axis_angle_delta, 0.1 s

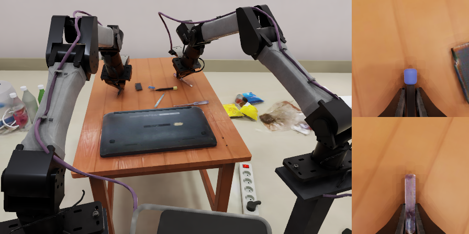R 615 -144 15, 53 15 -84, 27 -96 0, 9. L 584 100 14, 44 -17 -88, -35 -94 1, 11. Camera -354 182 465, 80 -26 -54, -30 -95 1

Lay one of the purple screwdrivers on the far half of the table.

right position: 0.1 0.3 0.3; rotation: -0.15 -0.95 -0.27 0.7; gripper: 0.0
left position: 2.1 -0.8 0.3; rotation: -0.29 -0.95 0.09 5.0; gripper: 0.0
